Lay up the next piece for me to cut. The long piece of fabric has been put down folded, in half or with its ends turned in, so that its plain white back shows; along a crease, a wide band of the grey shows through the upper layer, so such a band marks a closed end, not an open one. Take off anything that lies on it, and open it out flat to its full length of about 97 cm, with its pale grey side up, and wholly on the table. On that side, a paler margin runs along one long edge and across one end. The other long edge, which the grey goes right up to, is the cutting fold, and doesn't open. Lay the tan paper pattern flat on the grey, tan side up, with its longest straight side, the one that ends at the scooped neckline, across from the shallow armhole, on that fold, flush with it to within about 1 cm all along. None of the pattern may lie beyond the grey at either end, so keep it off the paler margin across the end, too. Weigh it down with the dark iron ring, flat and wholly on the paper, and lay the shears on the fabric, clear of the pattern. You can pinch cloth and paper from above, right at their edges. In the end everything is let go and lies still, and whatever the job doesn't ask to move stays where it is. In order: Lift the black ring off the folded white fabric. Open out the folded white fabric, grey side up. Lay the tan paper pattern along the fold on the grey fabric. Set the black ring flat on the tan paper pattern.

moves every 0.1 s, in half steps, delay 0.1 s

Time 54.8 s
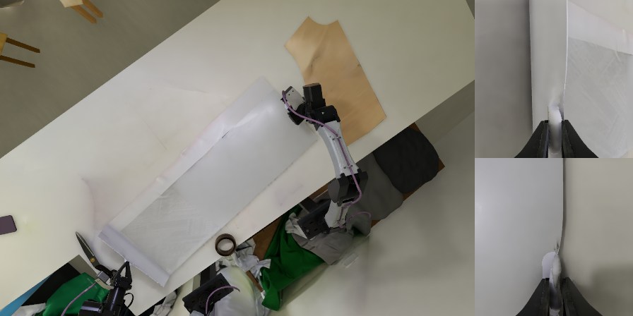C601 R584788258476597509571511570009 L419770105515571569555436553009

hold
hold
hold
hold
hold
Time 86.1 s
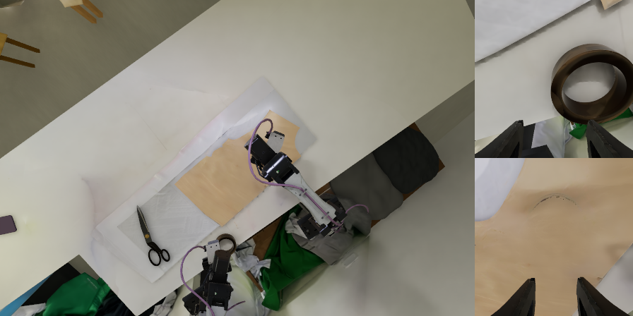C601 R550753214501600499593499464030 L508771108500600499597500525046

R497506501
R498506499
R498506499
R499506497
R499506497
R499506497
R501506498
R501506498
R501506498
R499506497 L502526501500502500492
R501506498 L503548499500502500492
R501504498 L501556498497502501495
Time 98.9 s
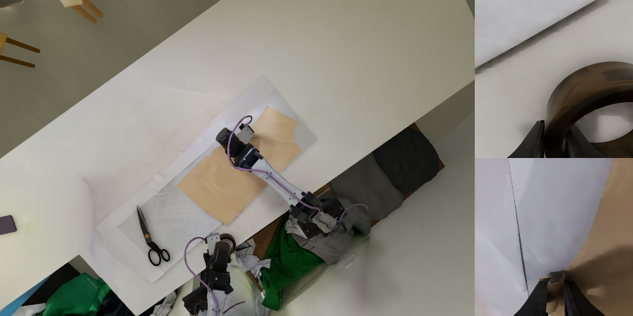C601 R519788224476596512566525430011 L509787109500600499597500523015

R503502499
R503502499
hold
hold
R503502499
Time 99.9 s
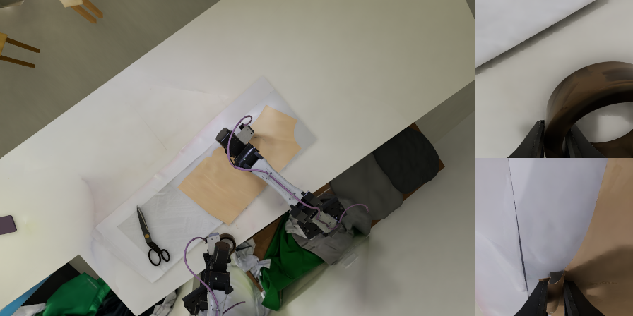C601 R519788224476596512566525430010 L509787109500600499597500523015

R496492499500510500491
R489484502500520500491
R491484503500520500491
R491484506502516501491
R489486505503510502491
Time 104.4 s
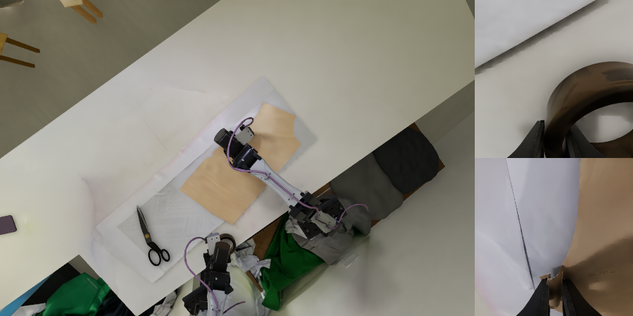C601 R518787225478597514560524424008 L509787109500600499597500523015

R496498502500532500493
R493498500500522500493
R491500499500512500493
R493502500500508500493
R491504499
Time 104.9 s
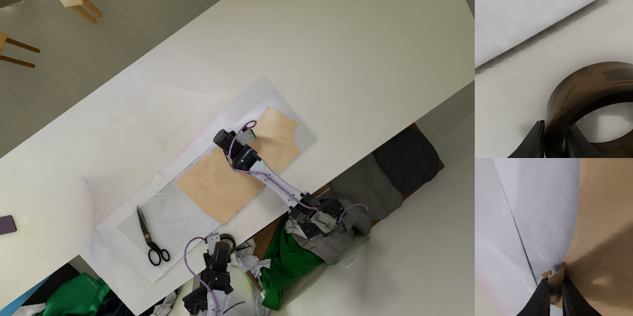C601 R519786226481597516551524417008 L509787109500600499597500523015

R492508497
R492510497
R498514496
R501518496
R503518499
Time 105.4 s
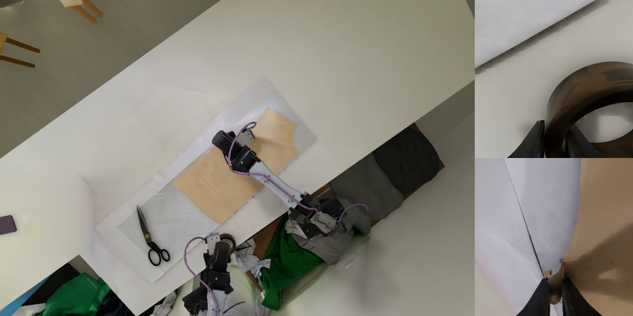C601 R517784225480596518548525416008 L509787109500600499597500523015

R503518499
R503514499
R502506501
hold
hold
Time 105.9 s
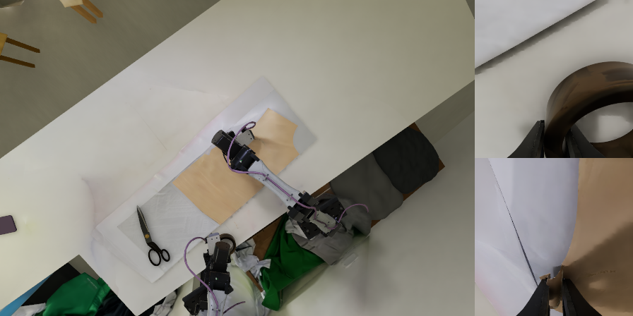C601 R518787225481597517549524416008 L509787109500600499597500523015

hold
R498498499502502501493
R498496499502506501493
R499498497
hold
R498498496
R499498494
R501498496
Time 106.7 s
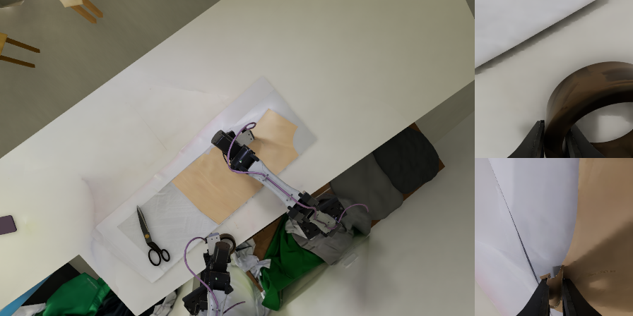C601 R517787225482597518547524415008 L509787109500600499597500523015

R501498496
R499494497
R497490501
R498490499
R500492500
R498492499
R498490499
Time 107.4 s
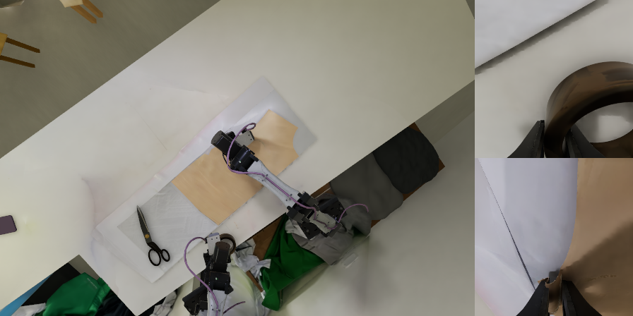C601 R518788225482597517546524415008 L509787109500600499597500523015

R499490502
R500492500 L500452500
R500492500 L499404502500498500490
R500492500 L497382541500488500490
R499494502 L498374585507480497490
L497408609511474498490
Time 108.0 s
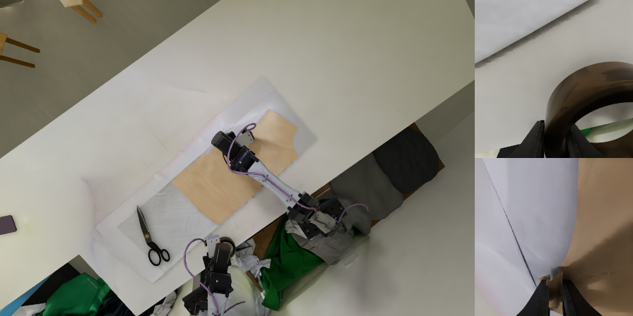C601 R518787225482597518546524415008 L508778110498600494597504524015

L493450601507470497490
L491478583499472497490
L493482550497478498490
L494472563504478498490
L497464577508476498490
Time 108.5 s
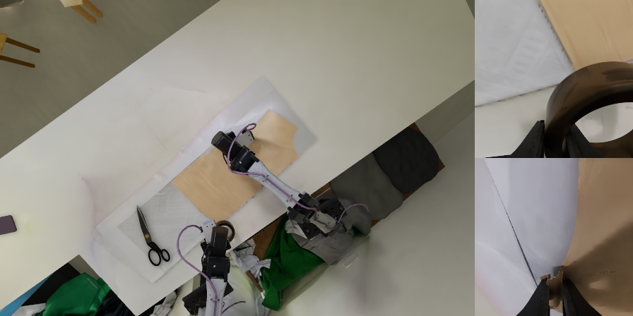C601 R518787225482597518546524415008 L507773128498600495592504538015

L495462598509472497490
L494466580509476497490
L493466579511476498490
L493464575507476497490
L493464589507474497490
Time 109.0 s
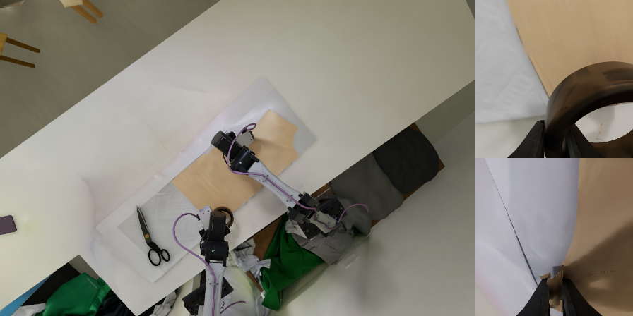C601 R518787225482597518546524415008 L506773143498600495587504550015

L494464573509478497490
L492466574509476497490
L493464568507474497490
L494466578507474497490
L495470569509478497490
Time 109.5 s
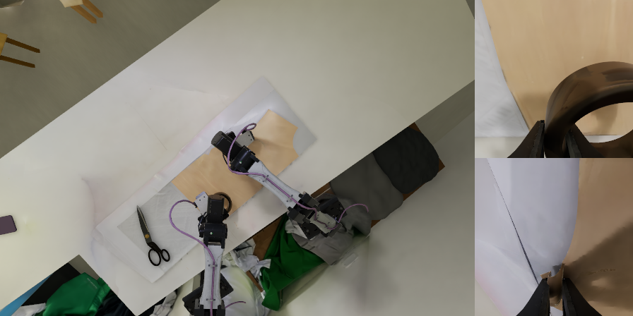C601 R517786225482597518546525415008 L505774158498600494580505560015

L496478543508482498490
L495484518504488498490
L498488511504490498490
L497488515507492497490
L497484522511494498490
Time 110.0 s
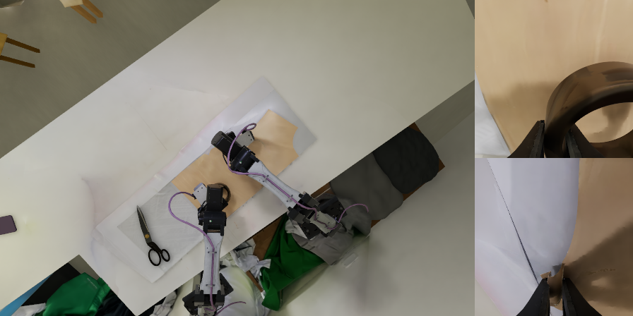C601 R517786225482597518546525415008 L504779164498600493575506566015

L498480525514494497490
L498482525514494497490
L497486522512494496490
L497492519509494497490
L497490515508494498490
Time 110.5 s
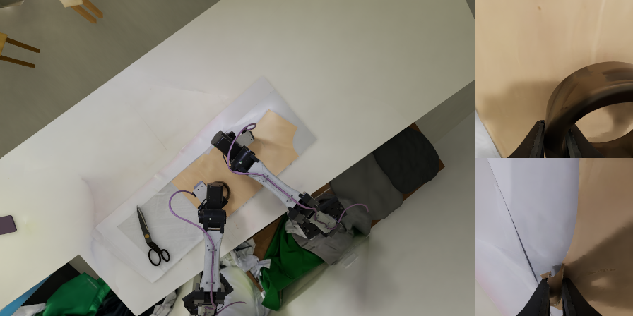C601 R517786225482597518546525415008 L504781166499600495574505567015

L498484513508496498490
L497476512509496497490
L498472513509496497490
L498470513509496497490
L498470513509496497490
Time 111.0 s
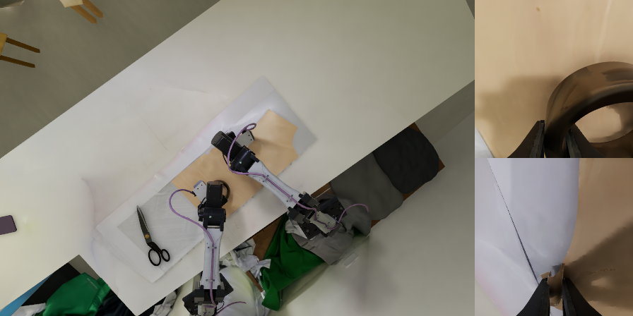C601 R517786225482597518546525415008 L504783166499600494574505567015

L498470513509496497490
L499472512509498497490
L502472511508498498490
L504472512508500498490
L505472511508500498490
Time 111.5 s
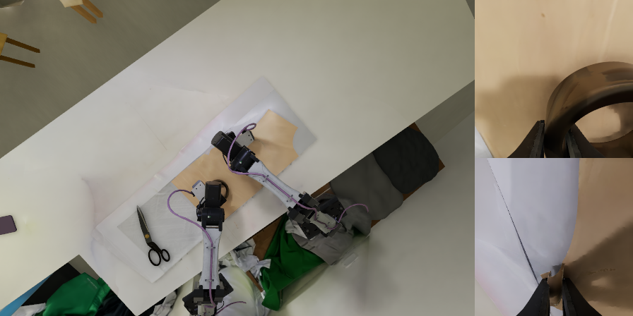C601 R517786225482597518546525415008 L503783166499600495572504569015

L503472509508500498490
L504474508507500500490
L503482507
L502492504
hold
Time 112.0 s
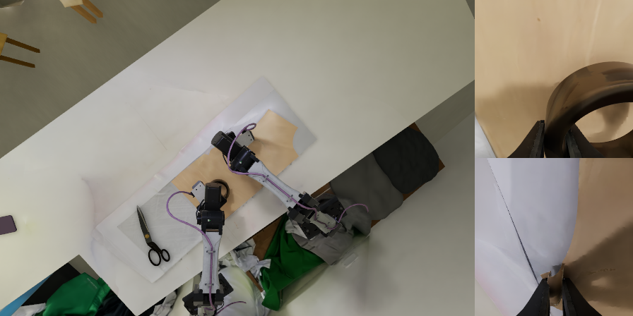C601 R517786225482597518546525415008 L504779167500600499572501569015

L499508497
L499508497
L499508497
L499508497
L499508497
L498508496
L498508496
L498508496
L498518496
L498528496
L498534496
L499536497
L498536499
